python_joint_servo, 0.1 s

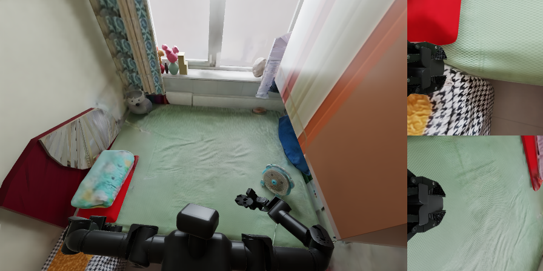R joints -15 -86 47 -116 -50 10 23, 379 -257 193, 35 61 -71, 87 -50 0, 0. L joints 1 96 -67 -86 3 5 -9, 137 685 42, 13 23 -96, -99 -4 -14, 0. Camera -72 -18 1429, 65 3 -76, 7 -100 1
right.servo_j([-0.269, -1.507, 0.814, -2.021, -0.873, 0.178, 0.401])
right.gripper.move(0.000)
left.servo_j([0.020, 1.669, -1.174, -1.504, 0.051, 0.087, -0.156])
left.gripper.move(0.000)

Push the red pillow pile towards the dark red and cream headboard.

left.servo_j([0.018, 1.648, -1.168, -1.439, 0.040, 0.041, -0.165])
